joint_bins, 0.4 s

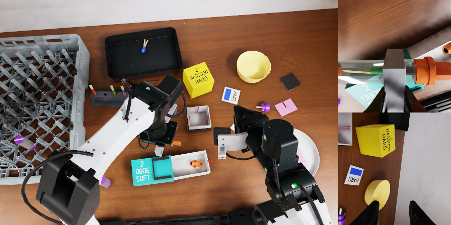R joints 12 39 31 -21 -1 -90, 273 -184 214, 85 22 -47, 46 11 88, 30. L joints -38 105 85 -74 7 -17, 237 30 123, -14 -6 -99, -35 -93 11, 16. Camera 21 11 915, 36 -2 -93, -8 -100 -1

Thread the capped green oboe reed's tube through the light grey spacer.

126 128 128 128 126 127 79 132 126 121 140 124 174 0
